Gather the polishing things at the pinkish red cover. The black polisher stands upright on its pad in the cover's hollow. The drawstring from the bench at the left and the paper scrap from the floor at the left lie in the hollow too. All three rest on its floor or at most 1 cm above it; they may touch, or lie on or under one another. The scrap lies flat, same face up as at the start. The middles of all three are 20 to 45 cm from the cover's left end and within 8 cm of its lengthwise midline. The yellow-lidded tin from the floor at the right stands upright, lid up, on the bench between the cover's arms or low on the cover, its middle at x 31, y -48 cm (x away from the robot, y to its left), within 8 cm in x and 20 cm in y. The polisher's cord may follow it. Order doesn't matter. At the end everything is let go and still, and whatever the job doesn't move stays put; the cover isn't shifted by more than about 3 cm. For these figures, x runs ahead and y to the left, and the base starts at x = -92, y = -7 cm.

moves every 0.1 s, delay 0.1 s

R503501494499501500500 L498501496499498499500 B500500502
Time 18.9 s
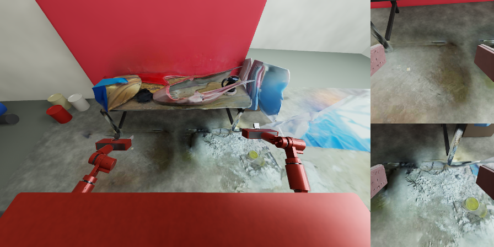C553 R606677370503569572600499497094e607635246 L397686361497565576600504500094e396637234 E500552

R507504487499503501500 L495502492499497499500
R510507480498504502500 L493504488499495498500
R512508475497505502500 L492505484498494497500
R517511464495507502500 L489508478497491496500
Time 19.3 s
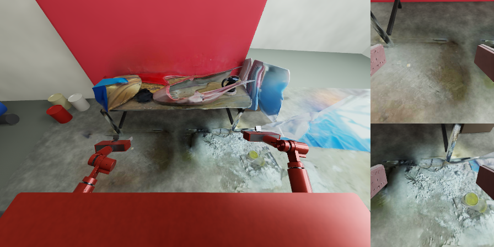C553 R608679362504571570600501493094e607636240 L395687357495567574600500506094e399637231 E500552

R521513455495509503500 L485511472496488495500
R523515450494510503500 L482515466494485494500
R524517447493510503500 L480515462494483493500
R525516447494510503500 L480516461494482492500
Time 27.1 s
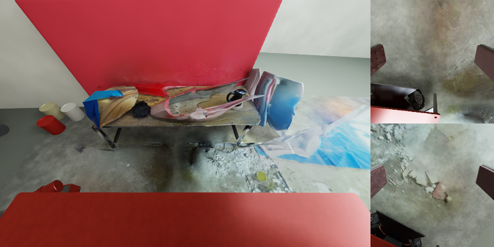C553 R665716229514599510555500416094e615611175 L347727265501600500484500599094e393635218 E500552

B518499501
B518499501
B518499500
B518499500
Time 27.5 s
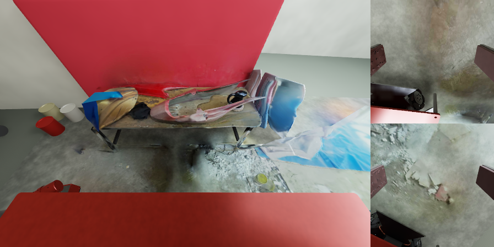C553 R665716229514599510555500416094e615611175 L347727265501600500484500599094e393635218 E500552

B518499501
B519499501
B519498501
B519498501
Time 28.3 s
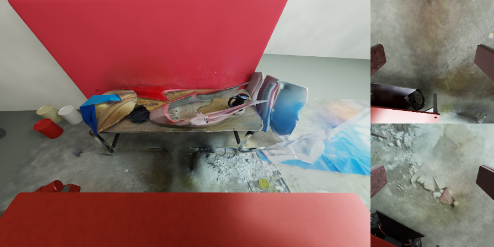C553 R665716229514599510555500416094e615611175 L347727265501600500484500599094e393635218 E500552

B518499501
B518499501
B518499501
B518499500
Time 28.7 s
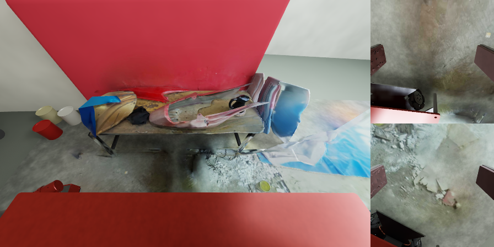C553 R665716229514599510555500416094e615611175 L347727265501600500484500599094e393635218 E500552

B518499500
B518499501
B518499501
B519499500
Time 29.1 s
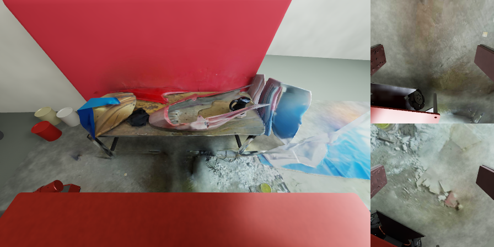C553 R665716229514599510555500416094e615611175 L347727265501600500484500599094e393635218 E500552

B519499500
B519499501
B518499501
B518499501
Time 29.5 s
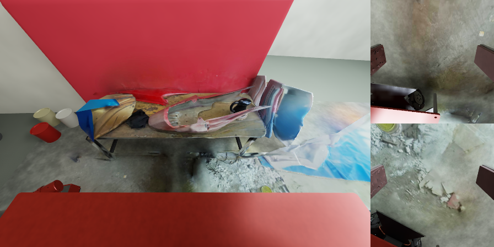C553 R665716229514599510555500416094e615611175 L347727265501600500484500599094e393635218 E500552

B518499501
B518499500
B518499500
B518499501
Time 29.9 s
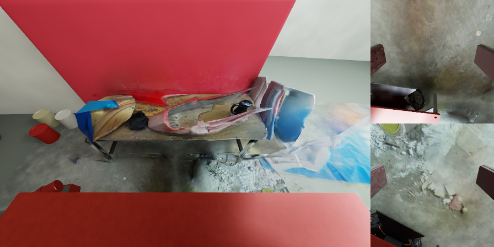C553 R665716229514599510555500416094e615611175 L347727265501600500484500599094e393635218 E500552

B518499501
B518499501
B518499500
B518499500
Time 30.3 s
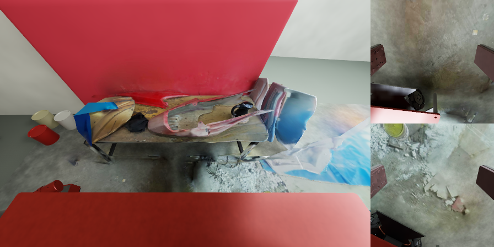C553 R665716229514599510555500416094e615611175 L347727265501600500484500599094e393635218 E500552

B519499501
B519499501
B519499501
B518499501
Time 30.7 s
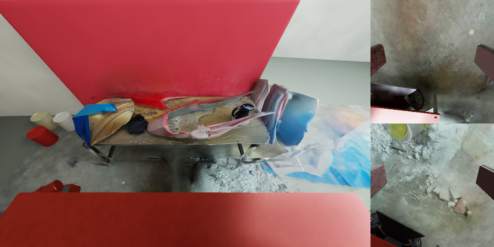C553 R665716229514599510555500416094e615611175 L347727265501600500484500599094e393635218 E500552

B518499501
B518499500
B518499500
B518499501
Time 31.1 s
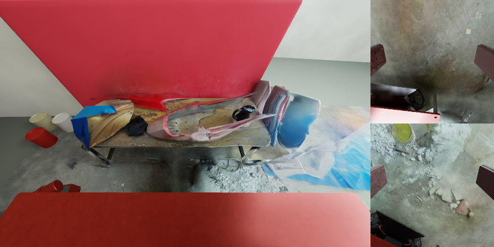C553 R665716229514599510555500416094e615611175 L347727265501600500484500599094e393635218 E500552

B518499501
B518499501
B518499500
B518499500
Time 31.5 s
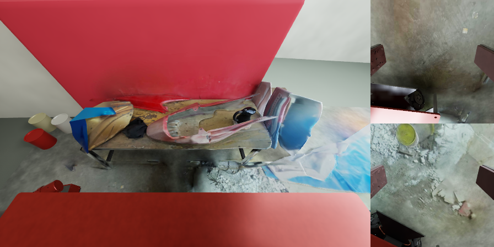C553 R665716229514599510555500416094e615611175 L347727265501600500484500599094e393635218 E500552

B518500501
B518500501
B519500501
B519500501
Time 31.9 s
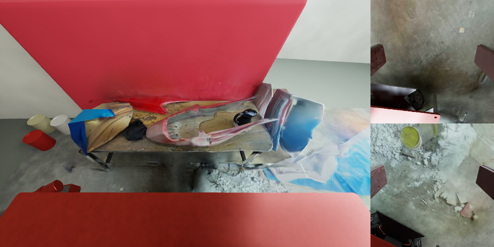C553 R665716229514599510555500416094e615611175 L347727265501600500484500599094e393635218 E500552

B519500501
B518500500
B518500500
B518500501
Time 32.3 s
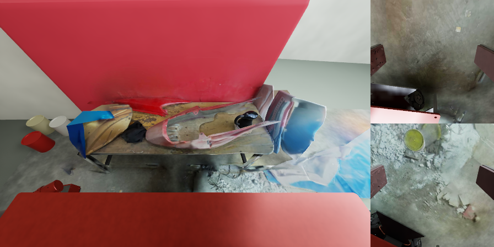C553 R665716229514599510555500416094e615611175 L347727265501600500484500599094e393635218 E500552

B518500501
B518500500
B518500500
B518500501
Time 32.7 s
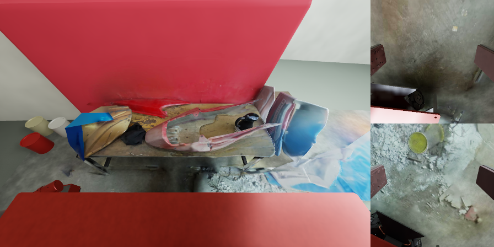C553 R665716229514599510555500416094e615611175 L347727265501600500484500599094e393635218 E500552

B518500501
B518500501
B518500501
B518500500
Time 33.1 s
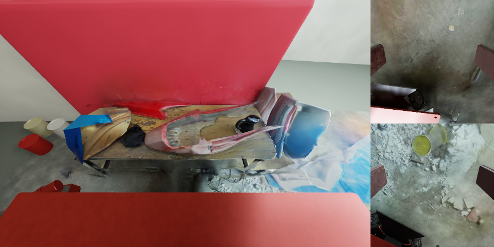C553 R665716229514599510555500416094e615611175 L347727265501600500484500599094e393635218 E500552

B519500500
B519500501
B519500501
B518500500
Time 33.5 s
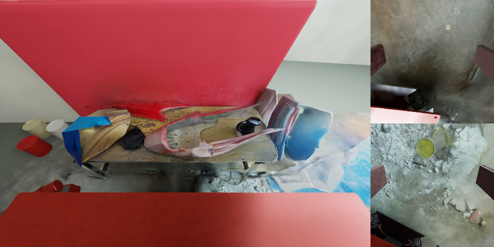C553 R665716229514599510555500416094e615611175 L347727265501600500484500599094e393635218 E500552

B518500501
B518501501
B518501501
B518501501
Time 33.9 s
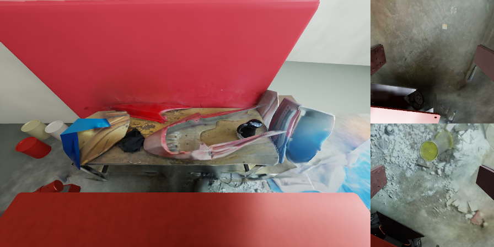C553 R665716229514599510555500416094e615611175 L347727265501600500484500599094e393635218 E500552

B518500501
B518500500
B519500500
B519500501
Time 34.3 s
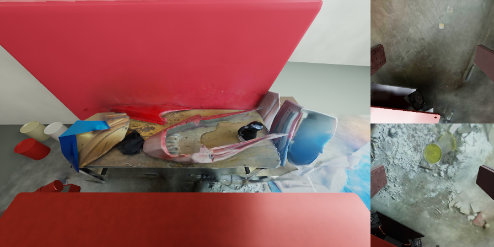C553 R665716229514599510555500416094e615611175 L347727265501600500484500599094e393635218 E500552

B519500501
B518500501
B518501501
B518501500
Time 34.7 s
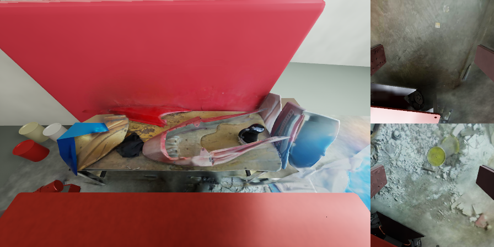C553 R665716229514599510555500416094e615611175 L347727265501600500484500599094e393635218 E500552

B518501500
B518500501
B513500501
B508500500
